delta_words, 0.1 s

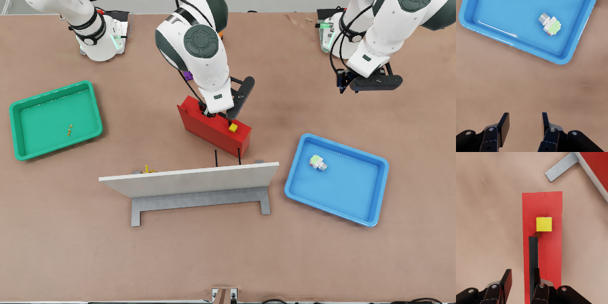R -37 809 437, 7 99 11, -49 13 -86, 32. L 373 797 489, 0 100 0, -100 0 -1, 45. Camera 1043, -1 94 33, 100 1 0

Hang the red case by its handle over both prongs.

R left 15 down 8 away 3 tipnear 13 tipleft 8 open 1 L right 0 tipaway 0 close 1
